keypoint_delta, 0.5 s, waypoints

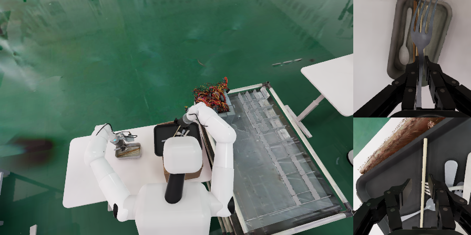R -3 1225 673, -26 93 26, 83 35 -43, 26. L -428 1406 593, 6 99 15, 30 13 -95, 8. Camera 1581, -1 85 52, 100 2 0

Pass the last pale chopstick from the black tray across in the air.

R500500500496499502504502498 L512558497470499511481499496
